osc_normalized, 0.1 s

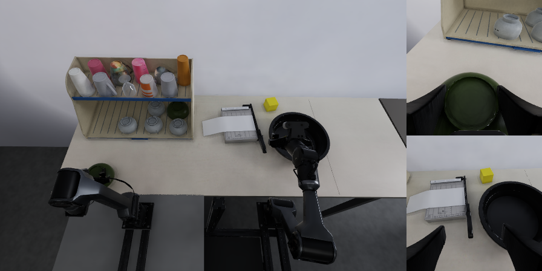R 261 -322 281, 76 -2 -65, -2 -100 0, 80. L 179 517 86, 84 14 -52, 15 -99 -1, 70. Camera -181 33 1017, 52 -2 -86, -1 -100 2

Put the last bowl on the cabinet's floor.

[0.000, 0.000, 0.000, 0.000, 0.000, 0.000, -0.62, 0.002, 0.000, -0.001, 0.000, 0.000, 0.000, 0.42]
